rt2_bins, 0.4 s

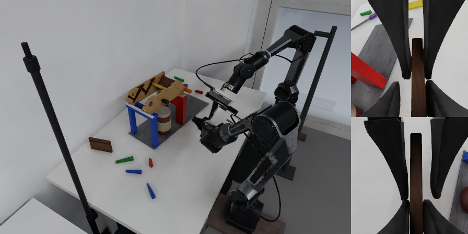R 229 30 137, 28 56 -78, 90 14 42, 9. L 233 62 128, 39 -81 -44, -88 -18 -44, 21. Camera -27 787 775, 38 -68 -63, -87 -49 0

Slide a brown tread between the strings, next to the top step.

0 128 128 127 128 129 127 255 124 138 134 128 128 128 193
